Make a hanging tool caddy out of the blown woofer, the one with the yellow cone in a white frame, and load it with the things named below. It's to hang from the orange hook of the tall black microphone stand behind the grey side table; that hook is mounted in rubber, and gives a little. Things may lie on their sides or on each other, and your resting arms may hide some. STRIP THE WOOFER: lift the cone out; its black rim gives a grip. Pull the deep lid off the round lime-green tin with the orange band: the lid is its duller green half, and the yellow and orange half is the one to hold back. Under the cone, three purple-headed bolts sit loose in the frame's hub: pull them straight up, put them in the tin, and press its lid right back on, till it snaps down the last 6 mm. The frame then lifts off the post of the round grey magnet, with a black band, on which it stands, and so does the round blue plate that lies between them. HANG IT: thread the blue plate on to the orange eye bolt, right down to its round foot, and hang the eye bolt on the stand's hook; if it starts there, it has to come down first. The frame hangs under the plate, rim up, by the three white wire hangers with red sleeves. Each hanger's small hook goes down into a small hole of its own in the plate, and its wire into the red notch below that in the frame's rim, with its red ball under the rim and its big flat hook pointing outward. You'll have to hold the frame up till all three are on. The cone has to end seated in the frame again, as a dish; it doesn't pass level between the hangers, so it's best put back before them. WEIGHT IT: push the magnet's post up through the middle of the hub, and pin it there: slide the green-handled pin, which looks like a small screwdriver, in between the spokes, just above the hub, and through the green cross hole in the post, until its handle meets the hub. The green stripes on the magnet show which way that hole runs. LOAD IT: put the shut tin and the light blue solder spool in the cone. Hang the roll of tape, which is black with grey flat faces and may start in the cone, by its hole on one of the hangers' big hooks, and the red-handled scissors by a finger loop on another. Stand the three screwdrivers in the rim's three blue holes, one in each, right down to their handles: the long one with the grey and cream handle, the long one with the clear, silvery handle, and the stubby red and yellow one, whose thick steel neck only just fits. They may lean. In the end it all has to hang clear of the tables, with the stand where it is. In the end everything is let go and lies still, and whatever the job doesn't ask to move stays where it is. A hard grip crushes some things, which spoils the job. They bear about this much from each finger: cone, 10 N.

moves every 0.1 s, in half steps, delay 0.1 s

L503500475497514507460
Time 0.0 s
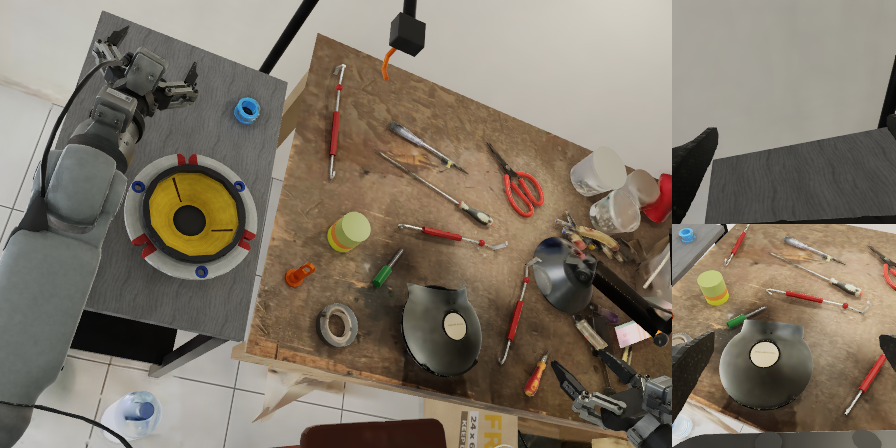C557 R678665282479560577597502525101e653638143 L527701392528526592596498472100e488698233

L509498450495530510460
L505496439495534515460e392472488
L505498439493534516460e394464492
L510500435493536516472
L511498437492536514485
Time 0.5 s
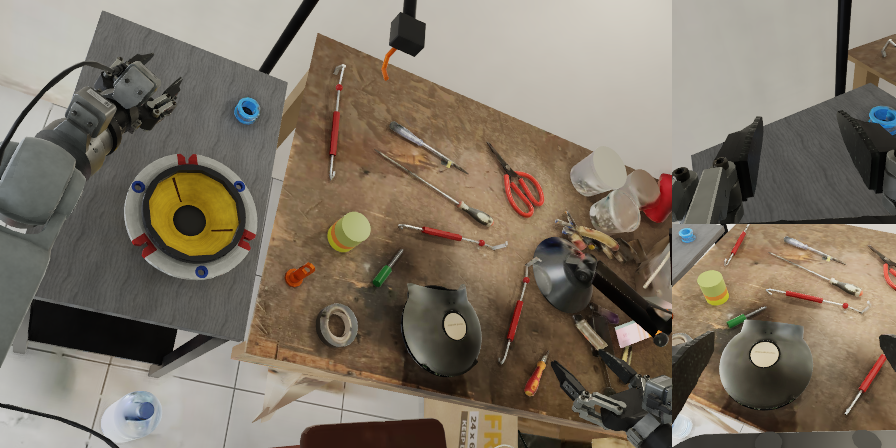C557 R678665282479560577597502525101e653638143 L530701379548534581585505447042e469692232

L508500436492534514500
L507498439495534515500
L509500438495536515500
L509500438492536514500e427442519
L509496441492534514500e432440523
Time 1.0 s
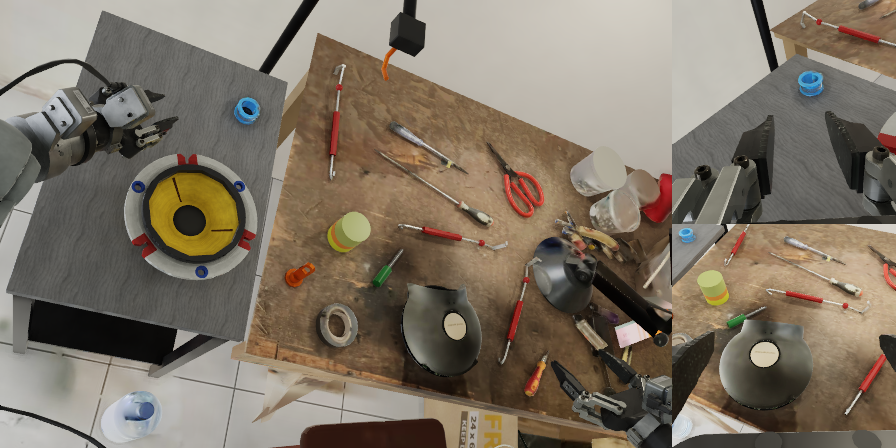C557 R678665282479560577597502525101e653638143 L532701362566546559562510423033e451681233

L507496439495534515500
L511496437495536515500
L509498438495536515500
L509496441495534515500
L507498442493534516500
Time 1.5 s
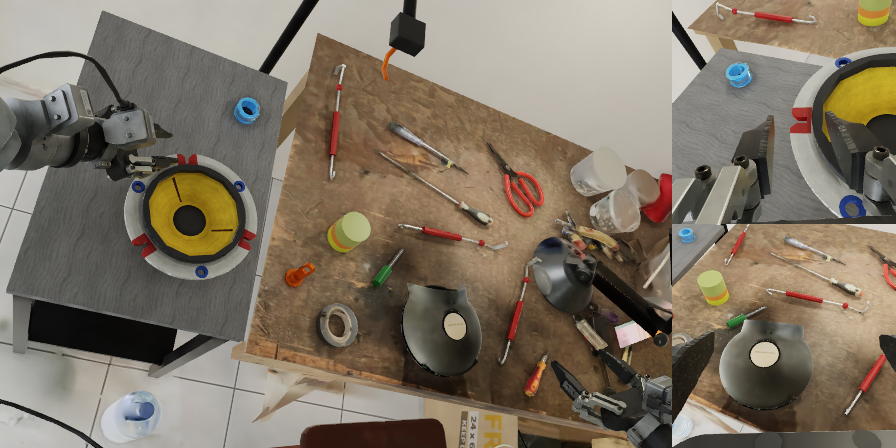C557 R678665282479560577597502525101e653638143 L534700345575558533533511406033e438669240

L509498441492536514500
L508498444494536513500
L508498444495534515500e486462542
L508498444495534515500e487460543
L506496445494532513500
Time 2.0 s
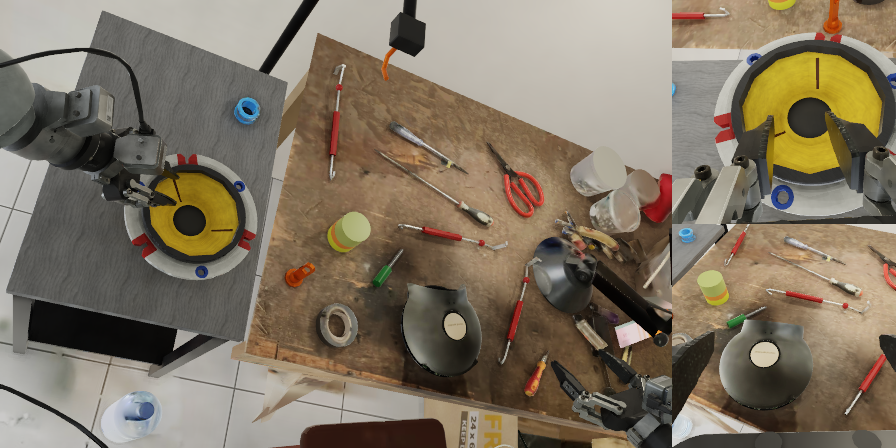C557 R678665282479560577597502525101e653638143 L536700329573568505501507400033e434660249

L505498455495528510500
L504498465496522509500
L506500482499512505500e489470521
L505498485499510503500e486464520
L497502480499510505500
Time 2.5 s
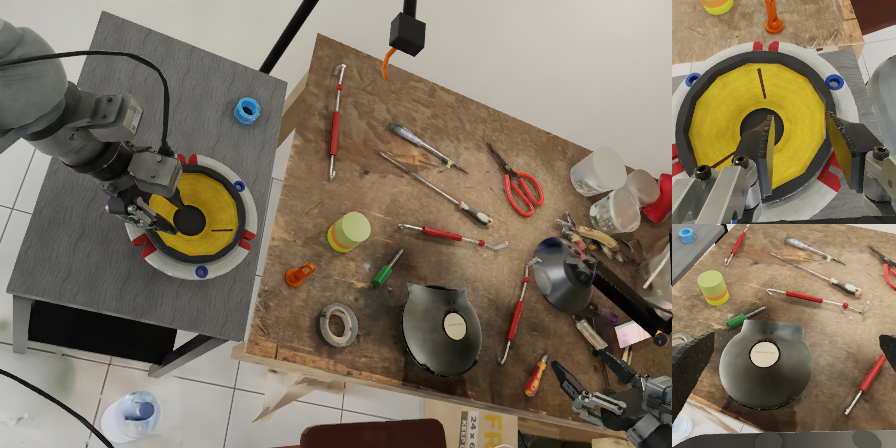C557 R678665282479560577597502525101e653638143 L537700320567573489481502402033e434654257

L502500480499510505500
L501500483499510505500
L503498486498510504500e493472519
L503498486499508503500e491466520
L497500488500508504500
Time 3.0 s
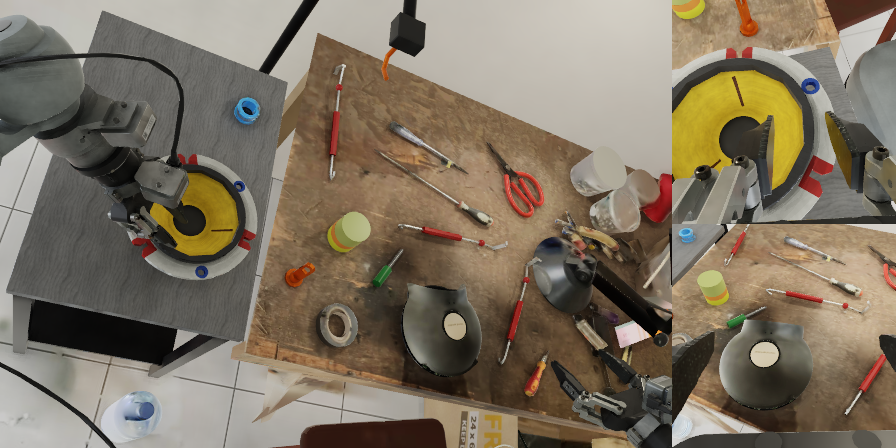C557 R678665282479560577597502525101e653638143 L538699315563576482472500404033e433650260

L502500487499506503500
L502500496
Le497486507
Le497486507
hold
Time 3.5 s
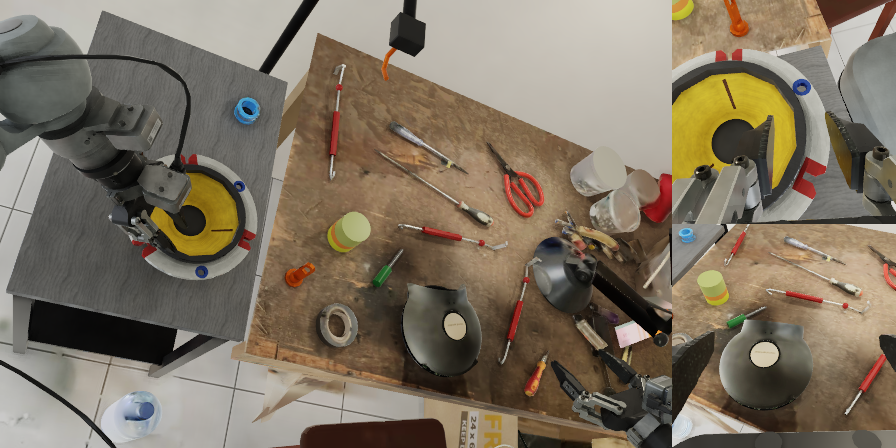C557 R678665282479560577597502525101e653638143 L538699313561576480469499405033e432647262

hold
hold
L505518497
L509534495
L510540489
L509532492
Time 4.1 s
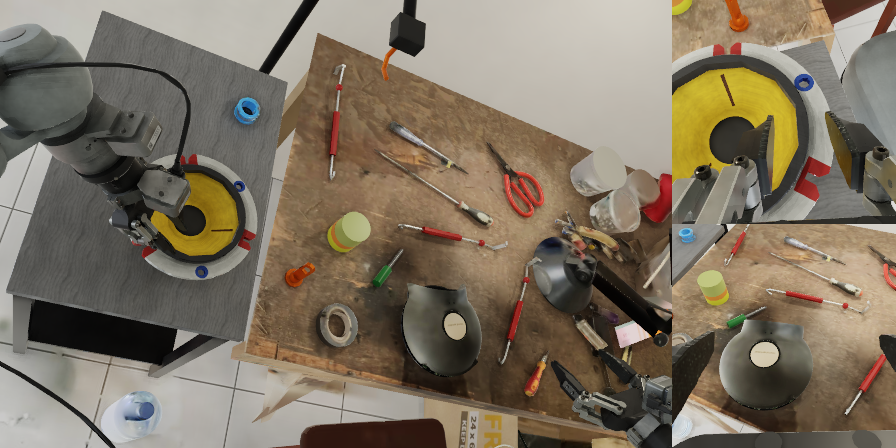C557 R678665282479560577597502525101e653638143 L539703313561577480470500405033e432647262

L508526493e500490507
L507522496e498486508
L501516497
L502512499
L503514498
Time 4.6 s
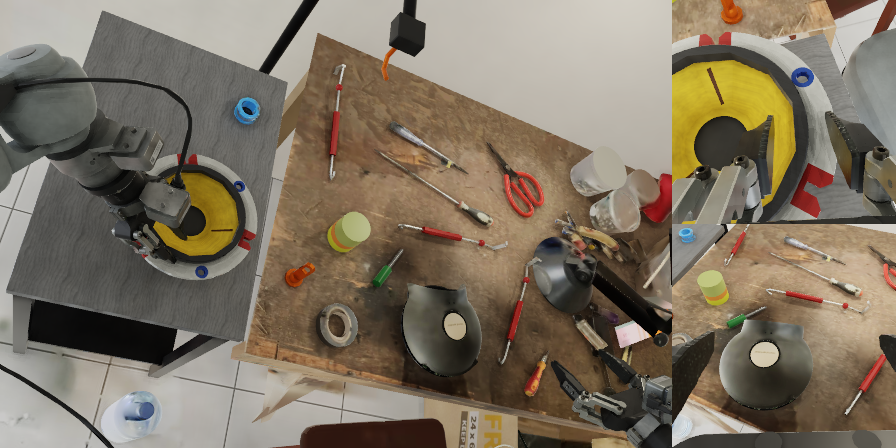C557 R678665282479560577597502525101e653638143 L540709312561577480470499405033e432646263

L505516497
L504518495
L502510496499502498482e500492507
L502506496500502500482e499490505
L498502501501500502487
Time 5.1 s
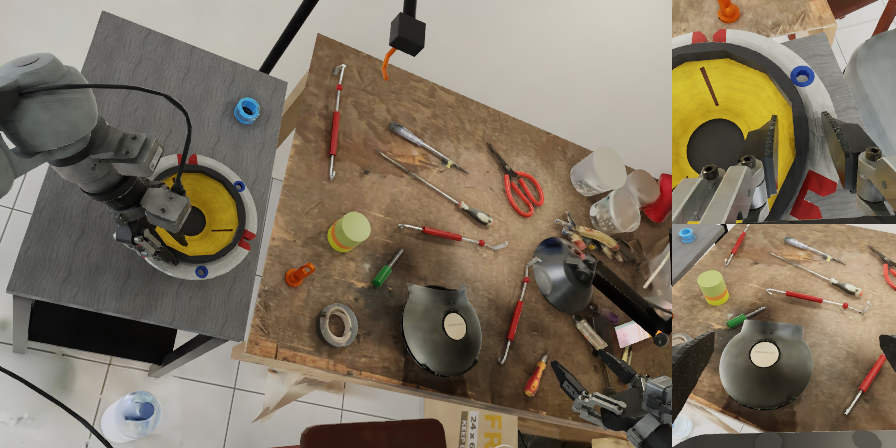C557 R678665282479560577597502525101e653638143 L541711312562576479469499405023e433647263

hold
hold
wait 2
L500500500500500500494
L500500500500500500494
L500500500500500500495
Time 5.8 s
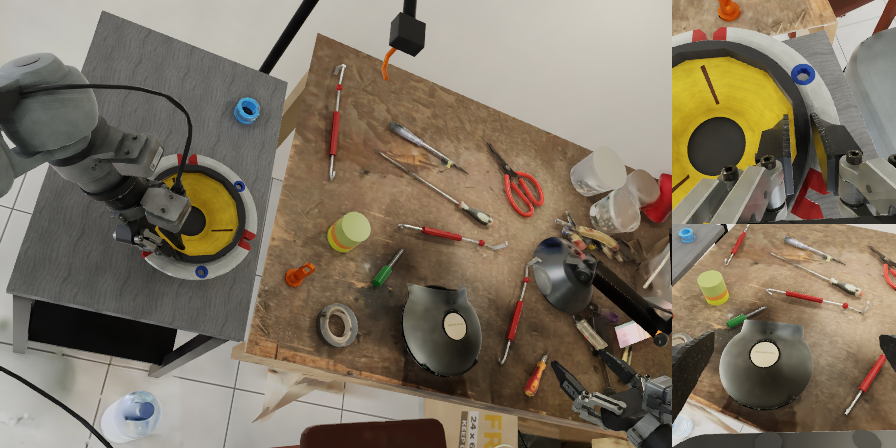C557 R678665282479560577597502525101e653638143 L541711312561576480469500405012e432646263

hold
hold
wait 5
L500478500
L500456500
L502440503
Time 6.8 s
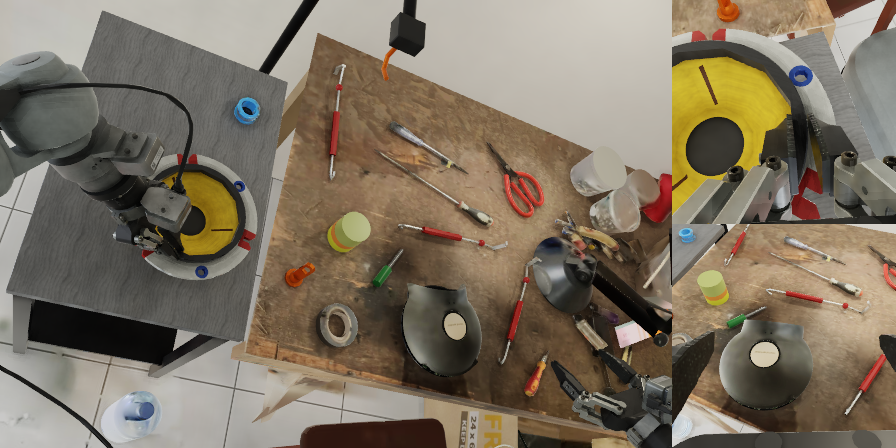C557 R678665282479560577597502525101e653638143 L541709312561577479469499405010e432645263

L502440503
L501462502
L501486502
hold
hold
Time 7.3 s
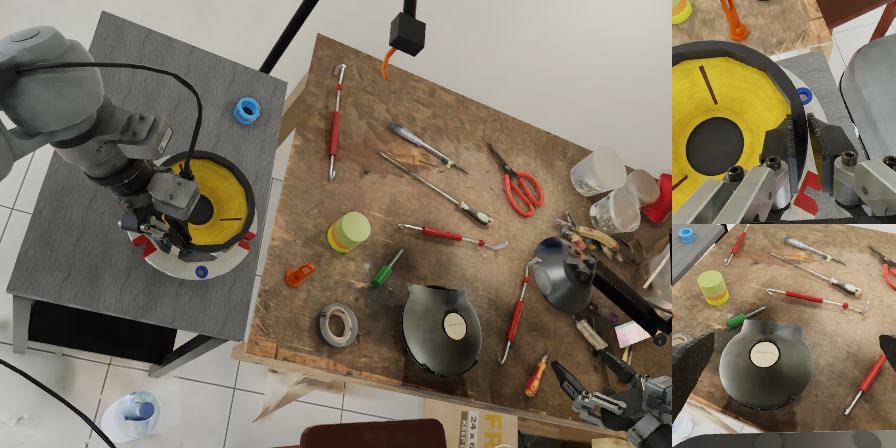C557 R678665282479560577597502525101e653638143 L541701312561577480469500405010e431642264

L495482526514502501500
L490464553531504500500
L486460569532498499500
L485468568525494499500
L483474569521492499500
L488480549513494499500
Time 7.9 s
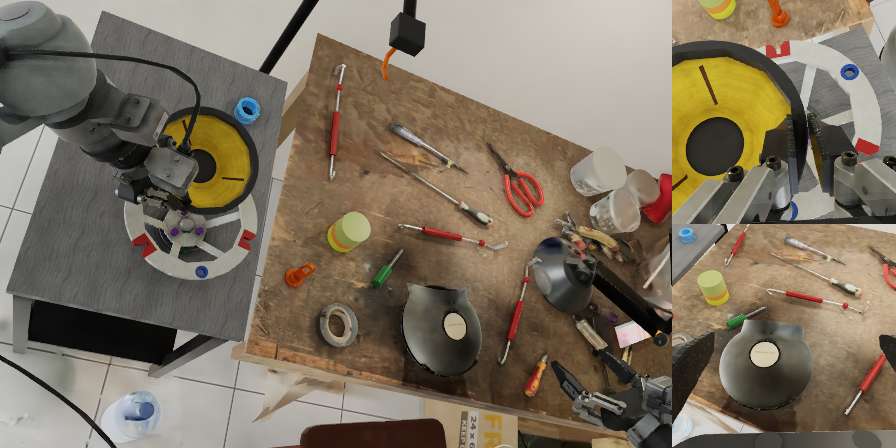C557 R678665282479560577597502525101e653638143 L538694325561579497470519407010e430640263

L485488549511490498500
L482492563510484497500
L475492574507482496500
L482498548503488498500
L484506547500486496500
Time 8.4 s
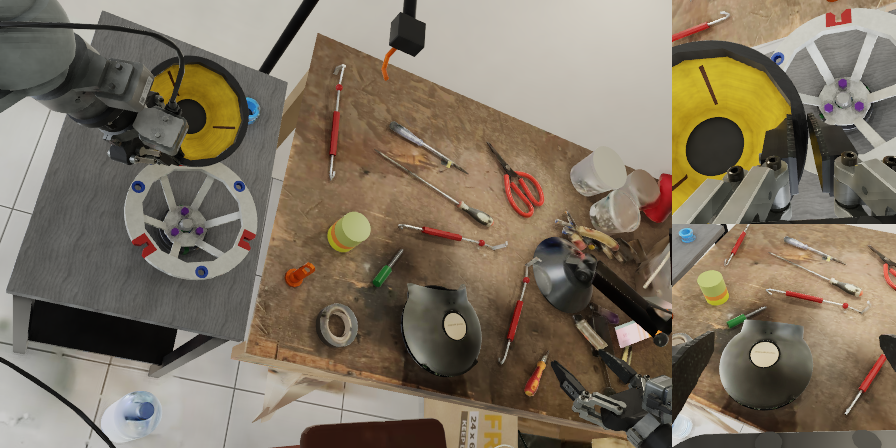C557 R678665282479560577597502525101e653638143 L534692340562578510481528406010e430639263

L482512558496482493500
L473520568494476494500
L484514543495484496500
L487524536490486495500
L485538544484480493500
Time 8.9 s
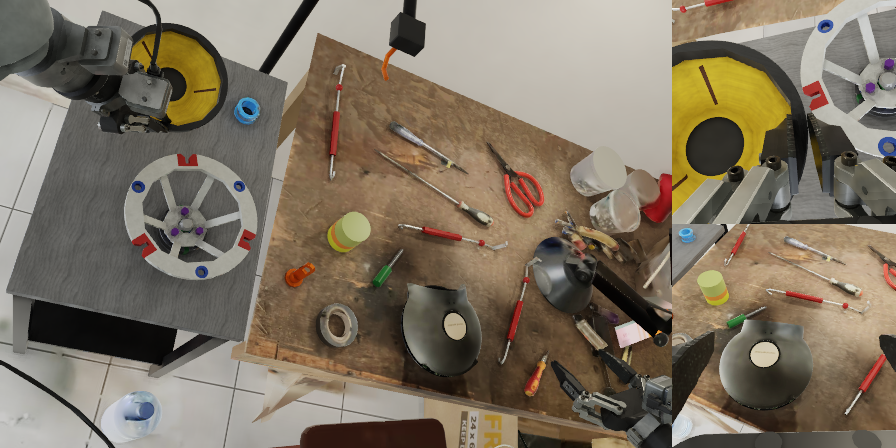C557 R678665282479560577597502525101e653638143 L529695352564575517496525403010e432642265

L481542542485480495500
L485552530481484495500
L487564524476484496500
L490556518479486496500
L492558507480490498500
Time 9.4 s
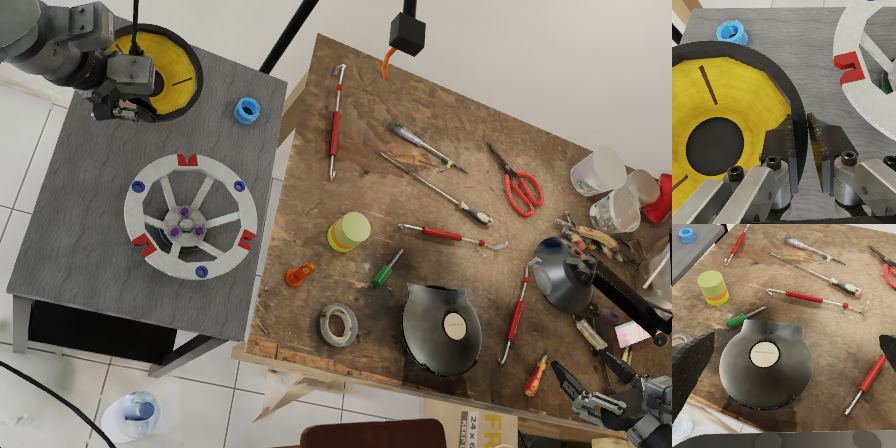C557 R678665282479560577597502525101e653638143 L526706361564575515512509401010e437647269

L499568498481494500500
L501548497488498500500
L498536497
L497534499
L501544497
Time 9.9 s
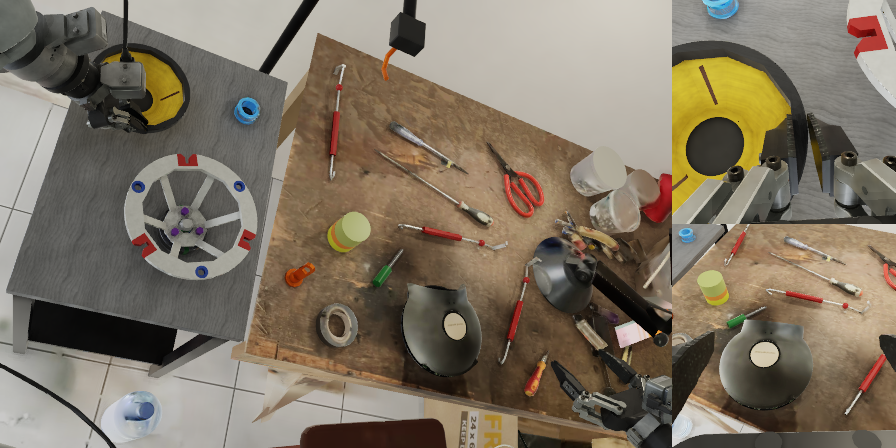C557 R678665282479560577597502525101e653638143 L525717361564576510515499401010e440651272

L502544496
L501528497498500501523
L499512498498500501523
L500502500500500500516
hold
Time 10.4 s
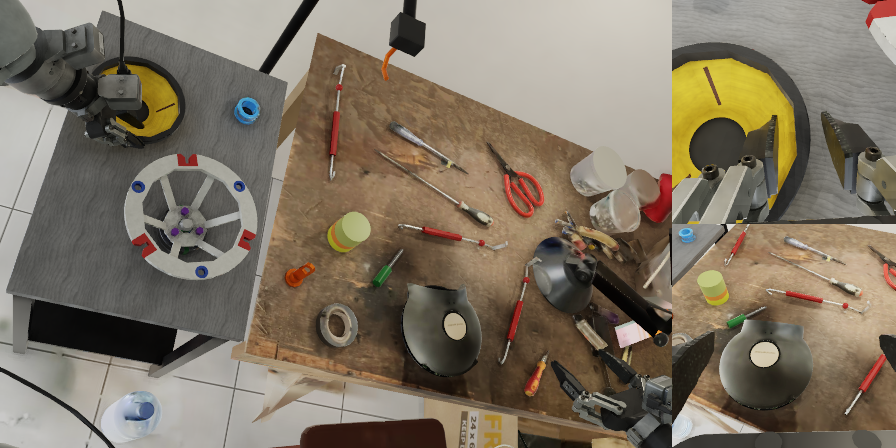C557 R678665282479560577597502525101e653638143 L525724361564576509516499401029e442653272

hold
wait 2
L497484499
L492468498
L488456500
L488452503
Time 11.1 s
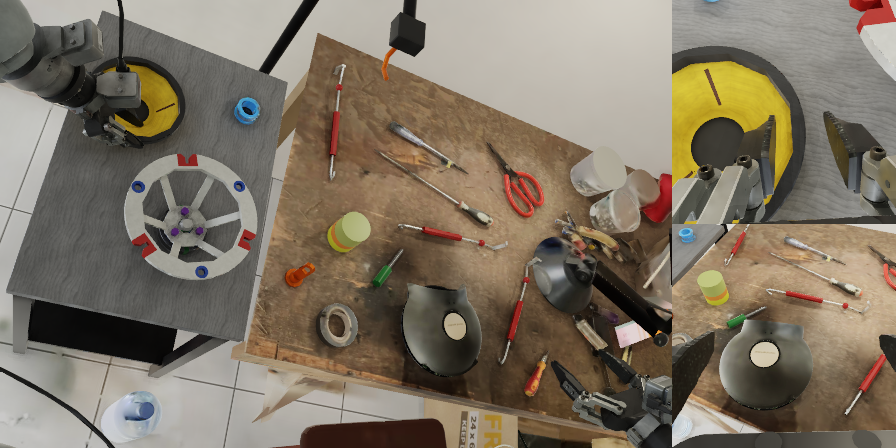C557 R678665282479560577597502525101e653638143 L524721360564576509515498401031e441651272

L494470501
L497486502
hold
hold
L512488512512510504540
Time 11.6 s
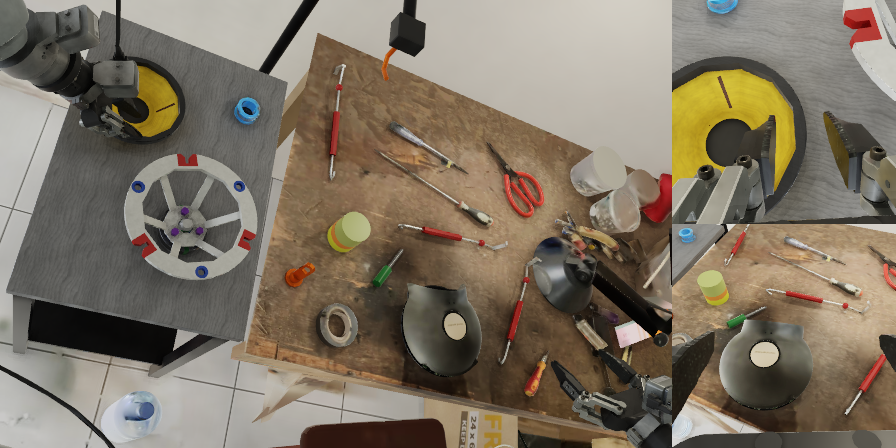C557 R678665282479560577597502525101e653638143 L523716360564576509515499401031e439649272

L522476521522518510540
L536466525527524509536
L540466523530526510517
L540470520528526511507
L543470516527526509500
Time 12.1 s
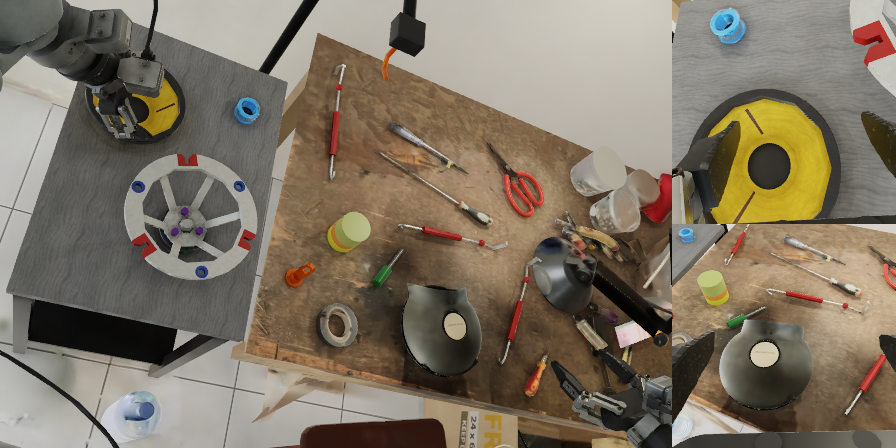C557 R678665282479560577597502525101e653638143 L529711366559579514497520402077e441648276

L547470511527528509500
L547470509525528510500
L551470507525528510500
L551472504525528510500
L552478501525530510500
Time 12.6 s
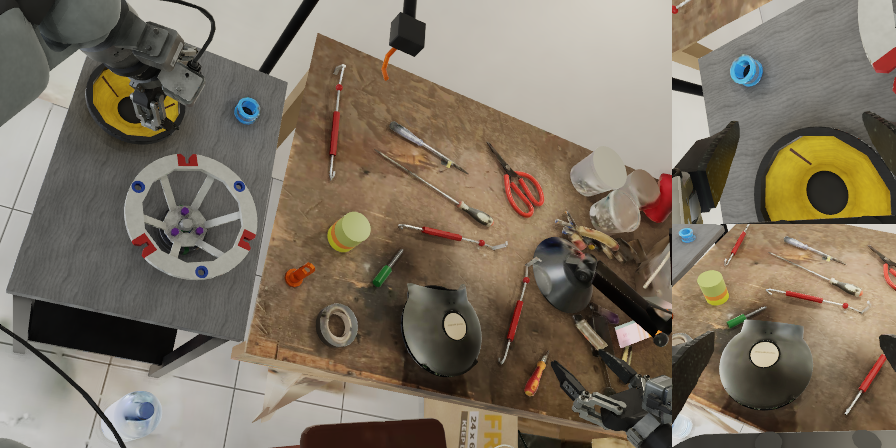C557 R678665282479560577597502525101e653638143 L539704368556581519471540413077e445646281

L554478500525530510500
L553480498525528510500
L552480497524528509500
L552484494522530510500
L552486494523530512500
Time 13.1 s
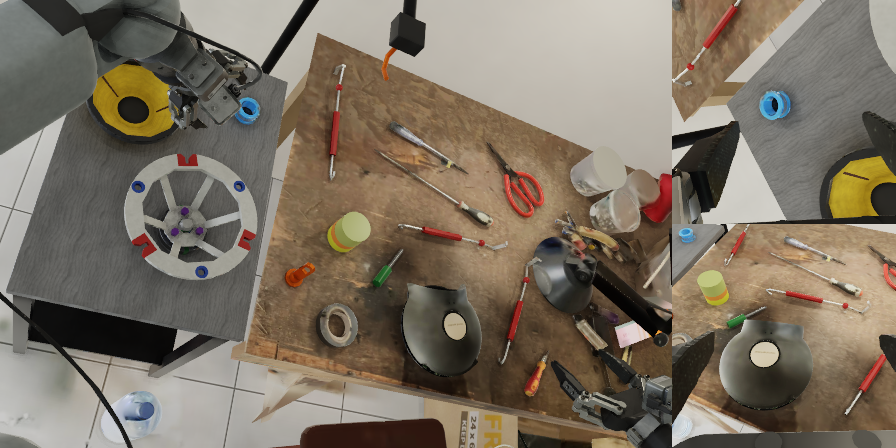C557 R678665282479560577597502525101e653638143 L551700369553582523446553435077e450644287

L553488491525530510500
L552492489524530509500
L550496486522530510500
L550498486522530510500
L551500483524530509500e521510511
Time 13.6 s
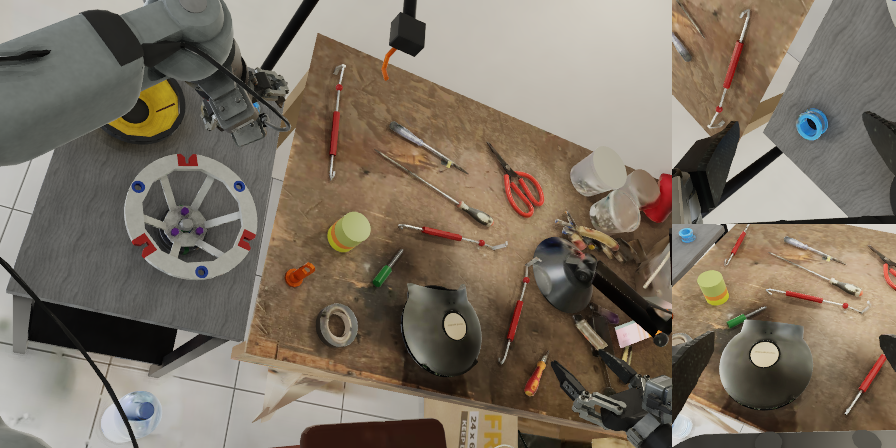C557 R678665282479560577597502525101e653638143 L563698367552581527427558464077e455643291

L551504480524530509500e522512510
L553508475520530506500
L552512473520530506500
L550514474521532508500
L551514472520532506500
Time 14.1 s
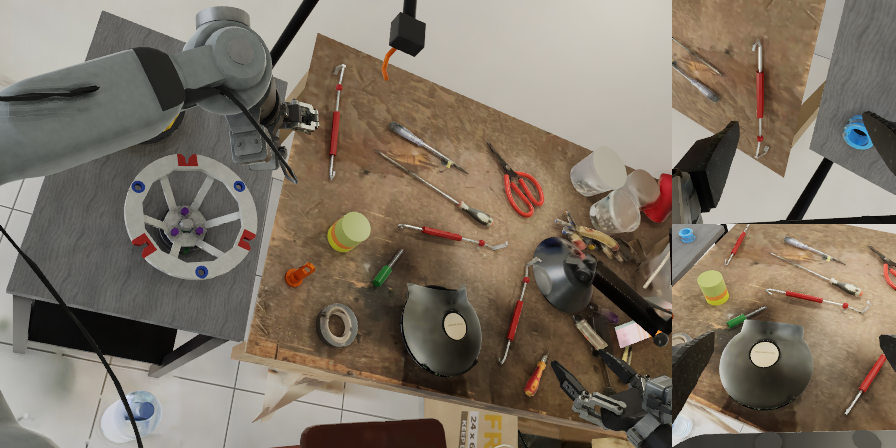C557 R678665282479560577597502525101e653638143 L575699363553579530417556498077e459645294

L549512473520532506500
L547512474522532505500
L547512474522532505500
L543514471520532506500
L545514470519534505500e514476519
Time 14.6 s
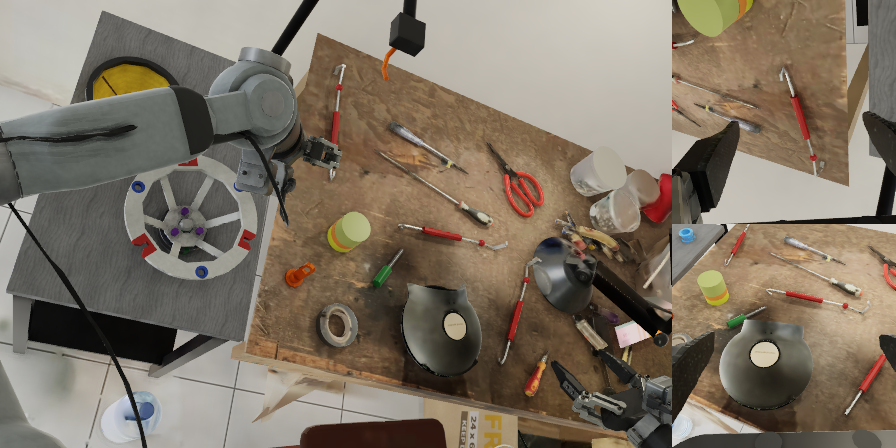C557 R678665282479560577597502525101e653638143 L587702357557577529419548533077e464645296

L544512473519532505500e514466522
L536514478521532508500
L538514477521532508500
L538512477520532506500
L537510475520532506500e523454526
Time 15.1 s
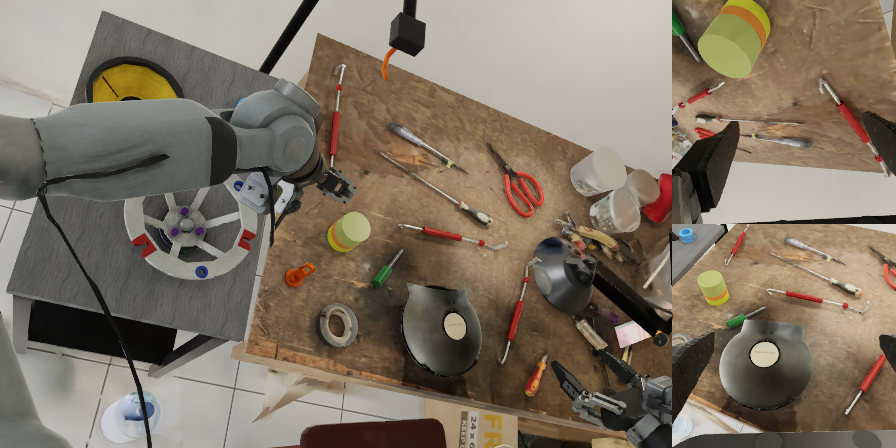C557 R678665282479560577597502525101e653638143 L598705351562574526431535564077e468641300

L533512477520532506500e523442530
L531514481521534508500
L531516481520532506500
L531514479520532506500
L530514480516530504500e531454521
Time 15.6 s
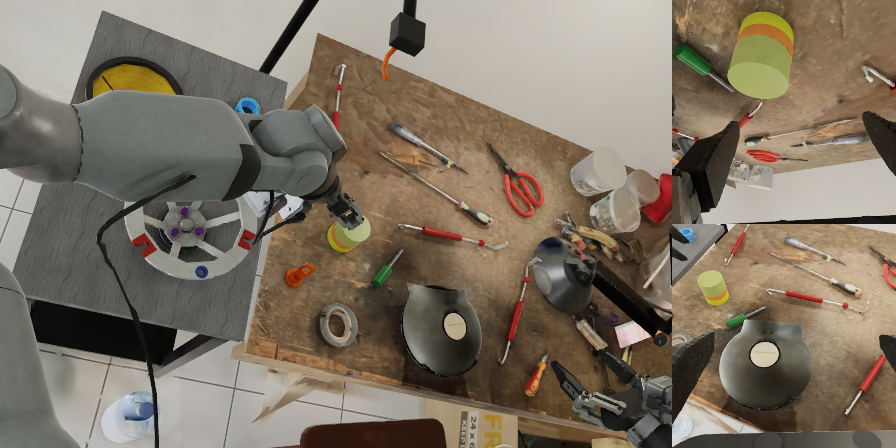C557 R678665282479560577597502525101e653638143 L607708345565573521453518586077e474632305

L526512482515524502500e531450521
L514512492515520505500
L508508493507512503500
L508506498504508500500
L510506497507510500500
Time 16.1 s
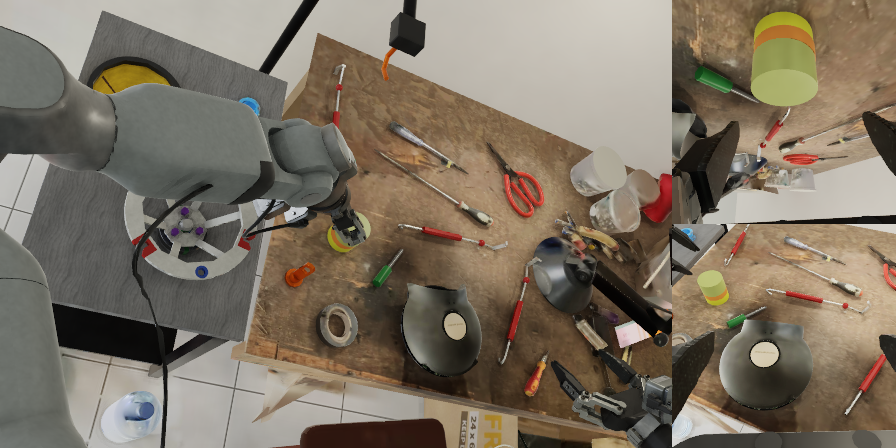C557 R678665282479560577597502525101e653638143 L613710341567572516469507595077e480625309

L511508491507512500500e517478508
L514504492507512500500e517476508
L509508495508512502500
L509506495507510500500
L503504498503506501500
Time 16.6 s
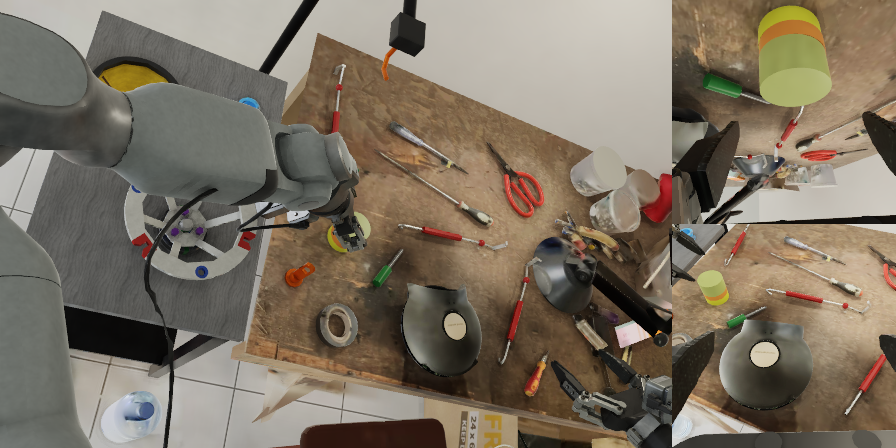C557 R678665282479560577597502525101e653638143 L616712339569571514479501598077e483623310

hold
hold
hold
hold
L507518500
L512534500500502500500
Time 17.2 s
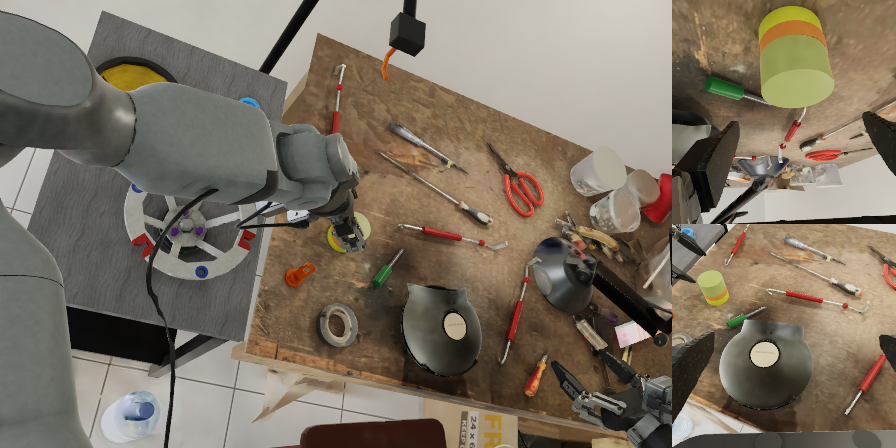C557 R678665282479560577597502525101e653638143 L616712339569571513481500598077e484623310

L510540497498504501500
L505534501
L507526503
L504524500
L503518498
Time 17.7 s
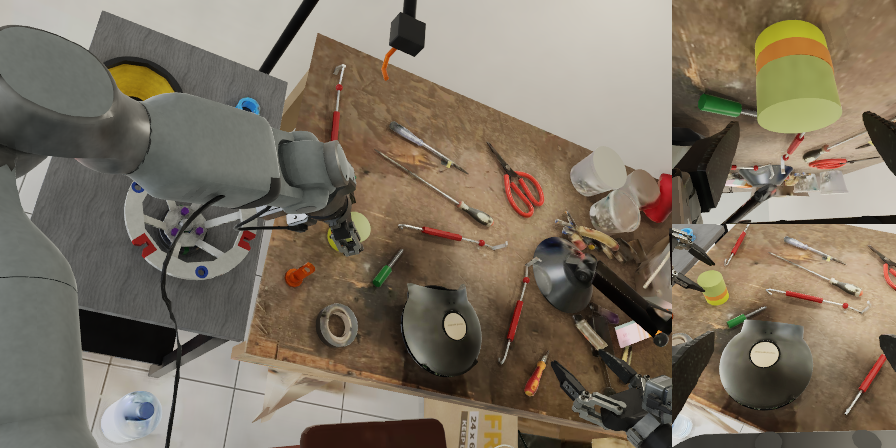C557 R678665282479560577597502525101e653638143 L619719340569571512482500598077e487626310

L502516499
L504514500e501520497
L505518497e502524496
L505516497
L503510498499500498460
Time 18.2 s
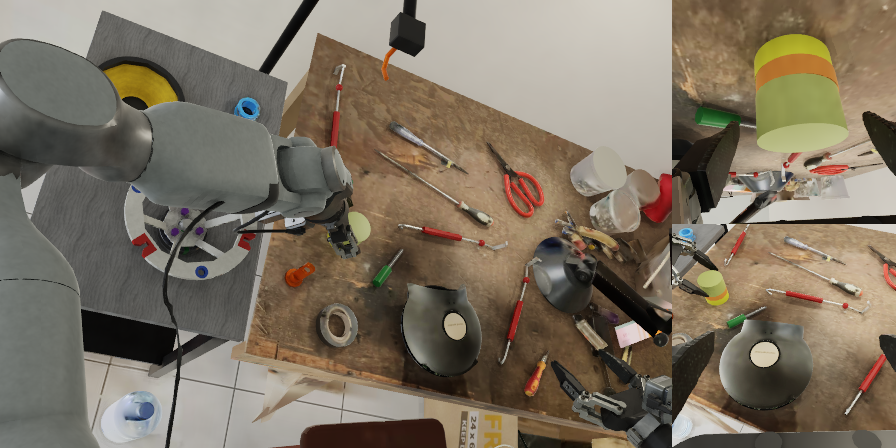C557 R678665282479560577597502525101e653638143 L619723340569571512482500598077e489629310

L502504499499500498460
L502502499500500500460
L501502497500500500460
L501502497500500500460
L500502500500500500460
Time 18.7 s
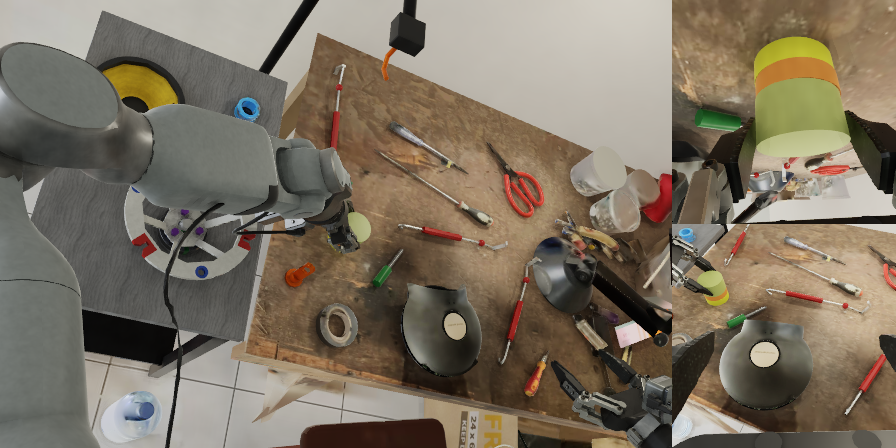C557 R678665282479560577597502525101e654638143 L620723340569571512483501598055e489630310

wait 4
R498502504e501502502
R490510518503498501500e510504508
R478520537504494502500e519510516
R465528554506492506500e530514526
R454534568508490505500e535516535
R443542575509488506500e541516541
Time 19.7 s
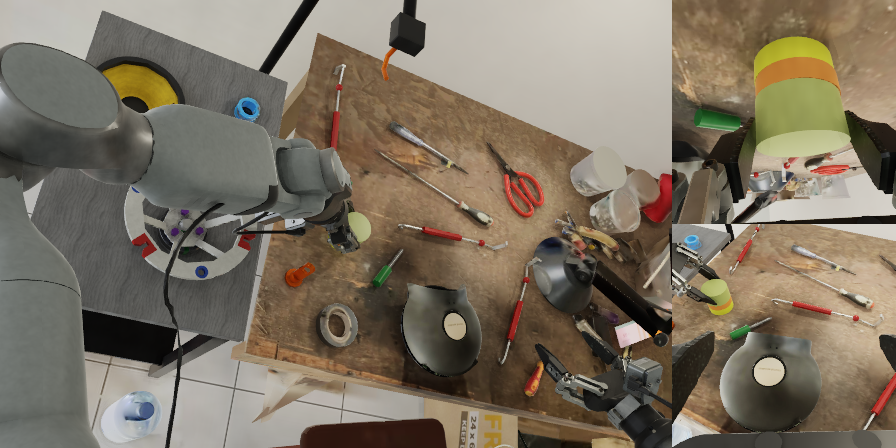C557 R673669291475556579596502529101e658640147 L620723340569571512483500598055e489630310

R431546582509488506500e545516547
R422552583509488506500e549514554
R412552582509488506500e551510560
R408556575506488506500e553506564
R405558567503490505500e552502567
